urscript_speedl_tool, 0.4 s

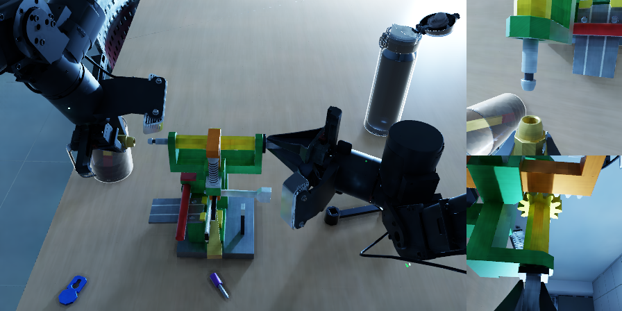R 61 433 525, -85 1 53, 0 -100 2, 10. L -160 429 527, 26 90 35, -2 37 -93, 19. Camera 600, 0 65 76, 100 0 0

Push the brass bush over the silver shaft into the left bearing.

speedl(in_tool([0.000, 0.000, 0.000, 0.00, 0.00, 0.00]), a=5) # right
rq_move(255) # right
speedl(in_tool([0.011, -0.004, 0.002, 0.00, 0.00, 0.03]), a=5) # left
rq_move(255) # left
